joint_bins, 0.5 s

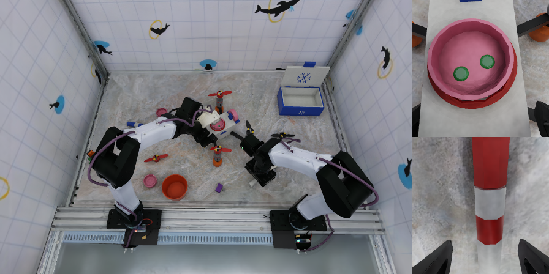R joints 40 83 42 -48 -1 92, 164 -170 25, 0 0 -100, -79 -61 0, 56. L joints -34 101 64 -17 17 22, 340 23 92, 31 -55 -77, -87 -49 0, 92. Camera -172 14 950, 49 2 -87, 1 -100 -2

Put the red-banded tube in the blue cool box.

128 128 128 128 128 128 156 127 128 127 129 127 127 255
